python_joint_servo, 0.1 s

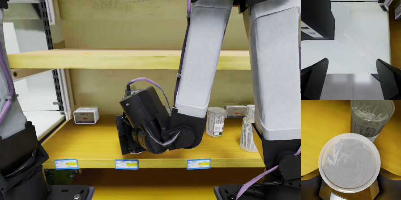R joints 73 104 21 55 48 18, 209 54 29, 88 36 -31, 39 -92 5, 56. L joints 76 88 81 -64 53 66, 189 505 230, 83 0 -56, 0 -100 0, 87. Camera -247 5 298, 95 0 -30, 0 -100 -1
right.servo_j([1.273, 1.812, 0.368, 0.962, 0.829, 0.316])
right.gripper.move(0.056)
left.servo_j([1.318, 1.530, 1.411, -1.112, 0.926, 1.152])
left.gripper.move(0.087)

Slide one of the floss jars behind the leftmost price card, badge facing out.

right.servo_j([1.263, 1.917, 0.519, 1.056, 0.527, 0.152])
right.gripper.move(0.044)
